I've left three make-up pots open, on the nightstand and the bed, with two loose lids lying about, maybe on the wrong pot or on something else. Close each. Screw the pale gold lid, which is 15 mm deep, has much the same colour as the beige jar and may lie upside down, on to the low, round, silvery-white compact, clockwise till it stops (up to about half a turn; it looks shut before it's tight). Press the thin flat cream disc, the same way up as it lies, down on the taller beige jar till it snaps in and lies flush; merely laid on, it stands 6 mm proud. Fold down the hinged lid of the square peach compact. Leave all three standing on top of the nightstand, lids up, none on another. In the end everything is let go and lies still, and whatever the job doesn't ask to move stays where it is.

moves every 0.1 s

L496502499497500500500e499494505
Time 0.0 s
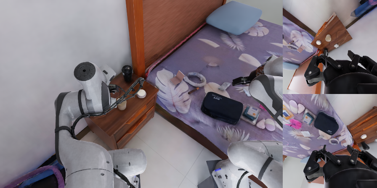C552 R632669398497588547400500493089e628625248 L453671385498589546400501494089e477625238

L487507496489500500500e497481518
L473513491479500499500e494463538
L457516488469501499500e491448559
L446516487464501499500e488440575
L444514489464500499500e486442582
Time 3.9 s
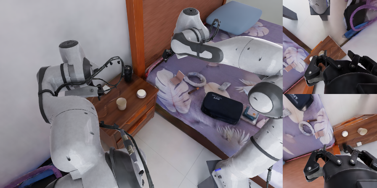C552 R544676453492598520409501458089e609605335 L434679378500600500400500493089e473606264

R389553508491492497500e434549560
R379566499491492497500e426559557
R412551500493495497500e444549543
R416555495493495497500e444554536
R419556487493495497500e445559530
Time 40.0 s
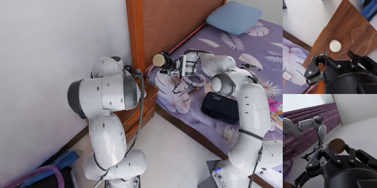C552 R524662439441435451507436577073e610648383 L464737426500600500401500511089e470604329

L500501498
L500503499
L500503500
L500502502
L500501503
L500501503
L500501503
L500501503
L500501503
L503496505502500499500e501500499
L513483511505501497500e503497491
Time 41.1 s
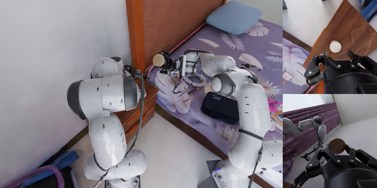C552 R524662439441435451507436577073e610648383 L464737426500600500401500511089e471603328

L527462519510501493500e506492479
L545436526515502487500e507488463
L561411528520505482500e507485447
L572390525524507479500e504484434
L578377517526509476500e499486426
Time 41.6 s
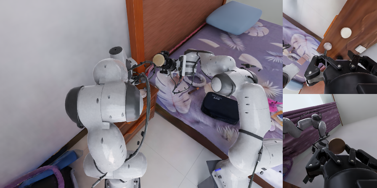C552 R524662439441435451507436577073e610648383 L483712437517596521402514514089e473600316

L556409505519508482500e497491443
L555407497520509481500e492495443
L557405491520510478500e488498444
L562397486522511475500e484501442
L558397480521511476500e481504444
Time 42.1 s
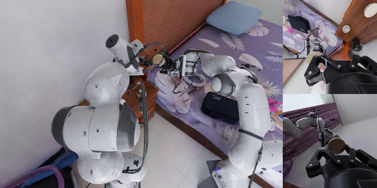C552 R524662439441435451507436577073e610648383 L507673439544579543410533530089e470598297

L546412477518510480500e481505451
L530439479513508485500e484505464
L516468484508506491500e490504478
L507489490504504495500
L503499494502503497500
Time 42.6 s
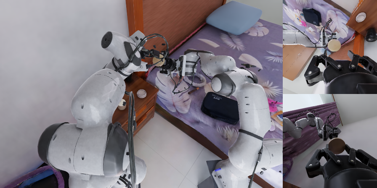C552 R524662439441435451507436577073e610648383 L516653434557566550418541540089e466599285

L503501496501503498500
L503500497501503498500
L503499497501502498500
L503499498
L502499498
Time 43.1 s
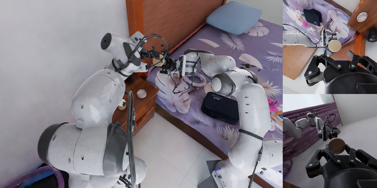C552 R524662439441435451507436577073e610648383 L517654434558565549419542541089e466599285

L501499498
hold
hold
hold
hold
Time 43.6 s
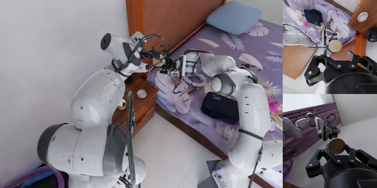C552 R524662439441435451507436577073e610648383 L517653433559564549419542542089e466599285

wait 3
L508509506
L514516511
L518521515
L517522519
L514521521
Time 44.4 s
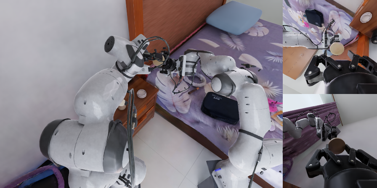C552 R524662439441435451507436577073e610648383 L522658434560564548421544542089e466599288

L511517520
L509512519501499502500
L508509518502499502500
L508506518502498502500
L508506518502498502500
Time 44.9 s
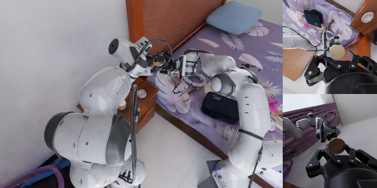C552 R524662439441435451507436577073e610648383 L524663436560565547420543542089e467598292

L508507518
L508506517
L506504516
L505502515
L504501514
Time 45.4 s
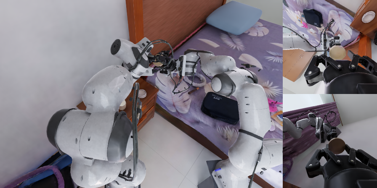C552 R524662439441435451507436577073e610648383 L526664437560565547420543542089e468598294

L503500513
L503501511
L501502508
L500501505
L499500502
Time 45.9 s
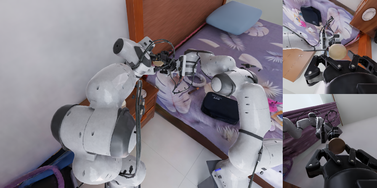C552 R524662439441435451507436577073e610648383 L527665441558565549419541542089e470598297

hold
L498499498
L498499498
L498500498
L498500498
L499500498
L499500497
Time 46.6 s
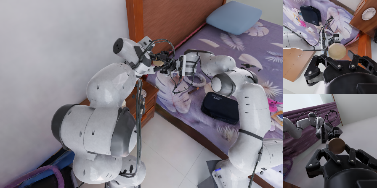C552 R524662439441435451507436577073e610648383 L526665441558565549419541542089e470598297

L500500497
L500500497
L500500497500500500460
L499500497500500500460
L499500497500500500460
L499500497500500500460
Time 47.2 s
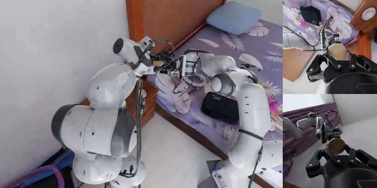C552 R524662439441435451507436577073e610648383 L527664441558565549419541542073e470598297

L500500497500500500460
L500500497500500500460
L500500498500500500460
L500501498
hold
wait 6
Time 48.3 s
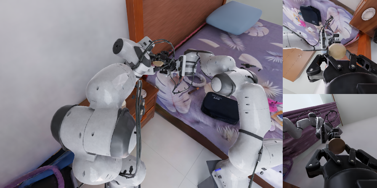C552 R524662439441435451507436577073e610648383 L526664441558565550419541541073e470598296

R501500501500500500516
R501500501500500500516
R501500501500500500516 L501500499
R501500501500500500510 L500499500
L491486496
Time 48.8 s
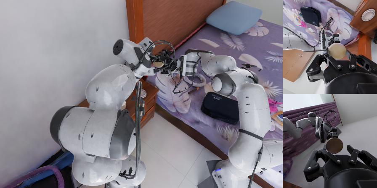C552 R525662440441435452507436577089e611648383 L527665439558565549419541542073e469598295

R497500498 L484478491
R496500497 L479473487
R496500497 L477474485
R497500498 L482481488
R498500499 L485486490497499500490
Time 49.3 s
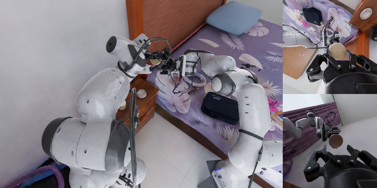C552 R524662439441435452507436577089e610648383 L521656435559563550420540544073e467599288

L487490493496499500490
L488491495496499501490
L488492496496499501490
L489492497497498501490
L489493498497498501490
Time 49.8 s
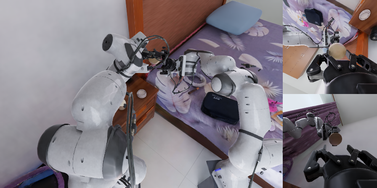C552 R524662439441435452507436577089e610648383 L519652432560563550420541544073e466600284

L489493498497498501490
L489493498496498501490
L490495499496498501490
L491497501497498501490
L493499502497498500490
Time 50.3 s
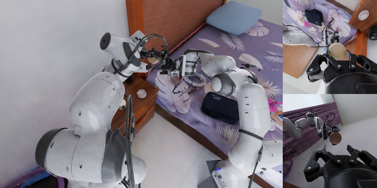C552 R524662439441435451507436577089e610648383 L518650431559563550420541544073e465600282

L494501503497499501490
L494501503497499501490
L494501504497499501490
L495500504497498500490
L497498504
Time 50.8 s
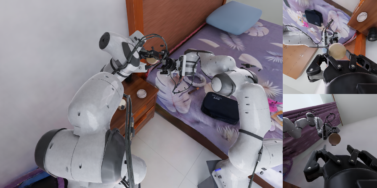C552 R524662439441435451507436577089e610648383 L516650431559564549419541542073e465600282

L500498504
L501498504
L501500504
L501501503
L501502503
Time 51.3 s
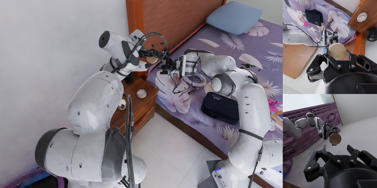C552 R524662439441435451507436577089e610648383 L516650431558565549419542541073e465600282

L501501502
hold
hold
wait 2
R499503500498501498500 L498504501499500501490
R498507501496503496500 L495507504498499502490
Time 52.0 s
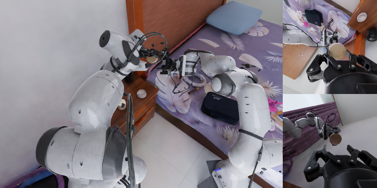C552 R524662440441436452507436577089e610648383 L516650432558565549419542541073e466600284

R497516502492507492500 L489516508495498504490
R496522501488510488500 L484523513493497506490
R496525500485513486500 L480528517492496507490
R497524498483515484500 L479531520491496508490
R497524496483515483500 L480533521491496508490
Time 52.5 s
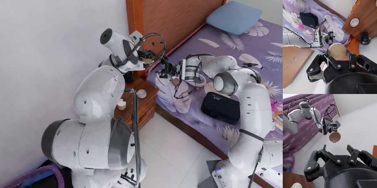C552 R521673443427439468508447584089e611644381 L510659436551573545414538535073e468599289

R498524494483515483500 L481534521490496508490
R498525493483515483500 L483534521490495507490
R498526493483515483500 L484535520491495507490
R498527492483515484500 L485535520491495507490
R498528492484514484500 L486536519491496508490
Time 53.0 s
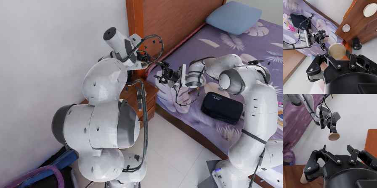C552 R519686446413450493514462592089e612634375 L503673442540583538409533525073e471598301

R497529491484513484500 L487536520491496508490
R497530491485512484500 L488536520491496507490
R497531490486512485500 L489537520491496507490
R497532490486512485500 L490538520491496507490
R498533490486511486500 L491538519492496507490
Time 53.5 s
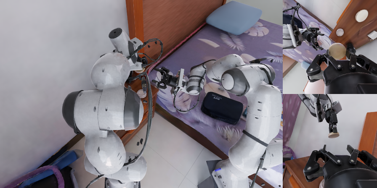C552 R517699447407467514523476594089e611628370 L497687449530591530405526517073e473599314

R498533490487511486500 L492539519492497506490
R498533491487510487500 L493539519492497506490
R498533491488510487500 L493540520492497506490
R498534491488510488500 L493541520492496506490
R497534491488509488500 L494541520492496506490
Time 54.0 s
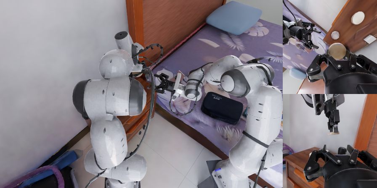C552 R516714449406484531533486594089e608626368 L494703454520595522402518510073e476603327

R497535490489509488500 L495542519492497506490
R497536491489508489500 L496543519492497506490
R497537491490508489500 L497544519493497506490
R497538492490508490500 L497544519493497506490
R497541492490507490500 L499545519493497506490
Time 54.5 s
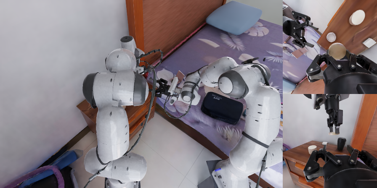C552 R514727450409501542542494591089e604626367 L491720460511599513401511503073e478610341

R496544493491507490500 L500545519493497506490
R497532493494504493500 L502531515495498504490
R496532495495504493500 L503531515495498504490
R496532497495504493500 L502530514495498504490
R496529498496504494500 L502525512496499504490
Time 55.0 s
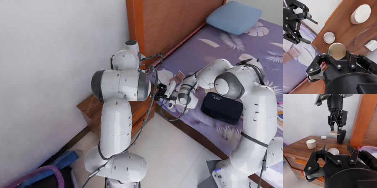C552 R513739449412511547547499588089e601629368 L490734464505600506400505499073e481618352

R495528497497503494500 L503525512497499503490
R495525496497503495500 L503523511497499503490
R496523496498502495500 L503520509497499503490
R496520496499502495500 L503516508497499502490
R497517496499501495500 L503513507
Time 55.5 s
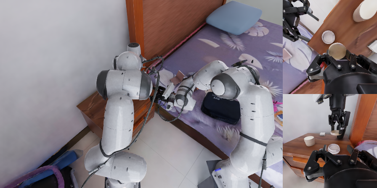C552 R512747450414516549550502586089e599632370 L490743467502600502400502497073e483625358

R497513495500501495500 L503508505
R497512495500501495500 L502507504499500501490
R498511495500501496500 L503506503
R498512494501501496500 L503507503499500502490
R498513494501500496500 L504508503
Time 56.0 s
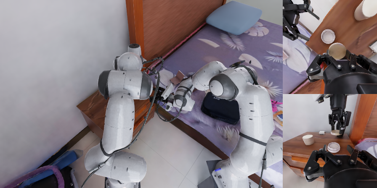C552 R512750450415518550552503586089e598634371 L490746468501600501400501496073e484627360

R498512494501500496500 L504507503
R498509494501500496500 L504504502
R498507494501500496500 L503501502
R498505494502500496500 L502499501
R499504493502500496500 L502499500
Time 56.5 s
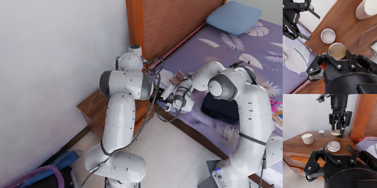C552 R512751451416519551552503585089e598635372 L491747469500600501400500496073e484629361

R499504493502500496500 L502499500
R499503494501500497500 L502499499
R500502495 L502500500
R501500496
R502500497
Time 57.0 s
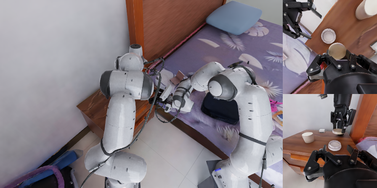C552 R511752449416521551552501585089e597635371 L491747469499600501400499497073e485629361

R503499498
R502498499
R502498499
R501497500
R501497500
R501497500
R501497500
R501497500
R501498500
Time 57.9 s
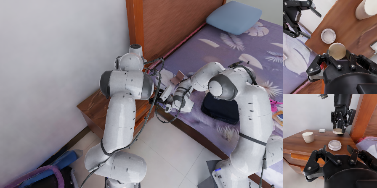C552 R511752449416521551552500585089e597635371 L491747469499600501400499497073e485629361

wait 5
R495503503
R490507506
R482512512
R475517516
R476520515
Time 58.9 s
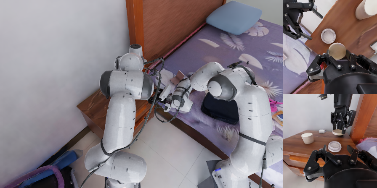C552 R509752451416520551552500585089e597636372 L491747469499600501400499497073e485629361

R476523515
R478524515
R479523515
R482520513
R483518512
